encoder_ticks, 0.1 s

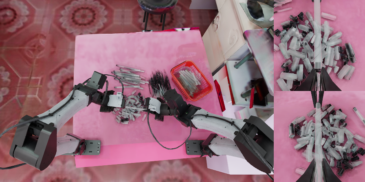R joints 46 82 26 15 -29 -23, 177 -11 69, 12 81 -58, 99 -14 1, 8. L joints -22 83 42 -38 37 72, 195 120 68, -8 -62 -78, -99 14 0, 8. Camera 0 40 862, 33 -1 -94, 0 -100 1
2573,2986,2346,2217,1724,1784,8,1798,2993,2527,1616,2472,2867,8

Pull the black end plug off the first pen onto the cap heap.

2556,2952,2316,2201,1707,1770,0,1826,2991,2522,1593,2463,2897,4
